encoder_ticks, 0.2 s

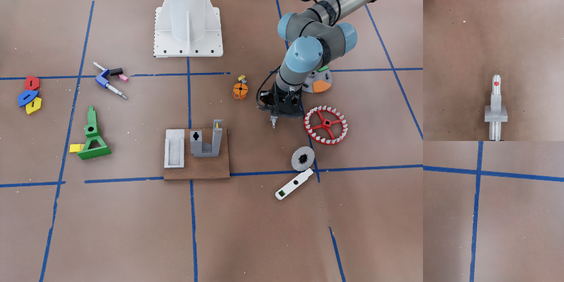R joints 88 -98 97 -89 130 -1, 428 -843 177, -5 -7 -100, 5 -100 6, 87. L joints -34 -110 -101 -95 -120 -53, 379 280 29, -14 4 -99, -17 -99 -1, 7. Camera 863 -5 804, -43 7 -90, 7 100 4
3046,937,3148,1033,3531,2034,87,1660,800,902,971,684,1444,7

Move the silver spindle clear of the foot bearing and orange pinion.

3046,937,3148,1033,3531,2034,88,1662,798,909,964,686,1442,0
